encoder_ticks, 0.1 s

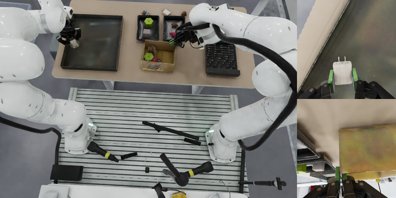R joints 15 -1 10 -136 61 140 74, 471 -95 93, 5 64 -77, -100 8 0, 4. L joints -3 -7 11 -141 2 133 -29, 460 478 57, 0 0 -100, 58 -81 0, 33. Camera -203 7 988, 34 1 -94, 5 -100 0
2214,2035,2166,501,2738,3640,2890,4,2011,1971,2172,446,2069,3565,1719,33

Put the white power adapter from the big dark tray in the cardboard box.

2214,2035,2166,501,2738,3640,2890,0,2011,1966,2171,445,2069,3563,1719,16
